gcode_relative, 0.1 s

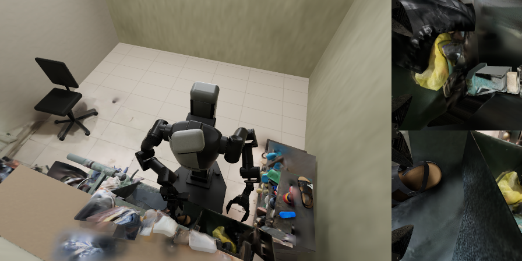R 344 -11 120, 35 40 -85, 93 -1 38, 92. L 261 335 125, 76 -23 -60, -29 -96 1, 92. Camera 607 169 1533, -57 -16 -81, -26 96 0

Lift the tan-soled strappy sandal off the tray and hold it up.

T1 G91 G1 X-0.1 Y-14.0 Z-9.8 A-5.5 B-0.8 C3.7 S92.4
